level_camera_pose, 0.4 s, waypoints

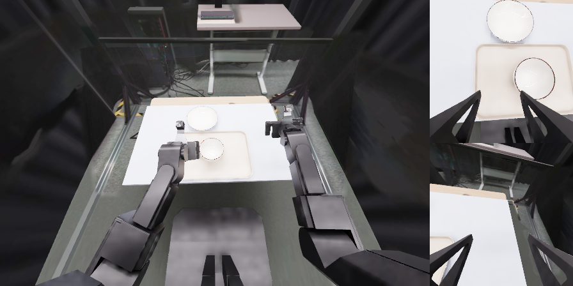R 299 493 399, 9 49 87, 98 -17 0, 99. L -110 504 262, 6 84 53, 100 -6 -1, 71. Base. Camera 630, 1 87 50, 100 -1 0
R575623350509549587598483500099 L472626315506584553600494499071 B500500500

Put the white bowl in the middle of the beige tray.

L468623313505584554600494500080
